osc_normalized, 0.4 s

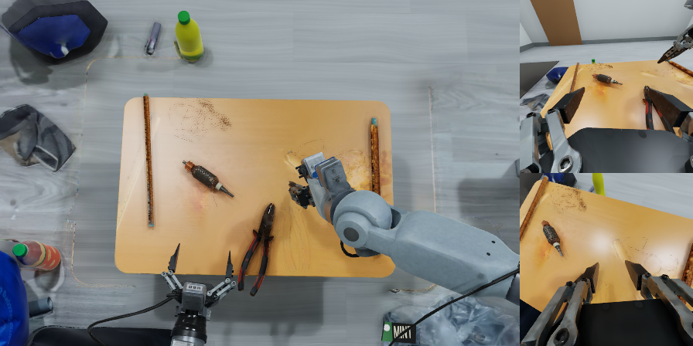R 575 26 89, 42 28 -87, 46 -89 -7, 48. L 425 223 110, 96 -11 -26, -12 -99 -1, 101. Camera 296 116 1365, 22 0 -98, 2 -100 1

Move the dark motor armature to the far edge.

[0.007, 0.375, 0.011, 0.066, -0.123, 0.237, -0.14, 0.000, 0.000, 0.000, 0.000, 0.000, 0.000, -1.00]
